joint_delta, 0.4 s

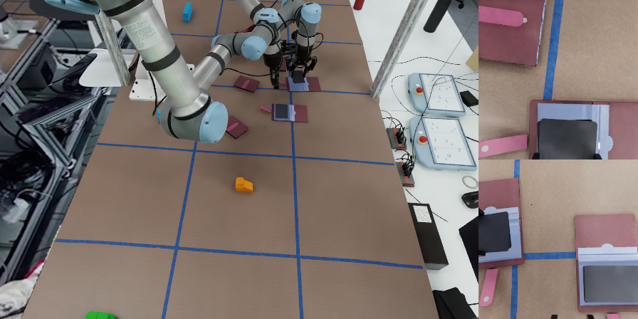R joints 34 -47 91 -90 101 69, 520 -94 103, 21 -1 -98, -5 -100 0, 31. L joints -41 -156 -50 -103 -118 -155, 627 29 57, 0 0 -100, 100 7 0, 54. Camera 407 -1153 1001, -2 59 -81, 100 6 1

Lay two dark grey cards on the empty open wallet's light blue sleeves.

R500500500500500500501 L510498535463507497460
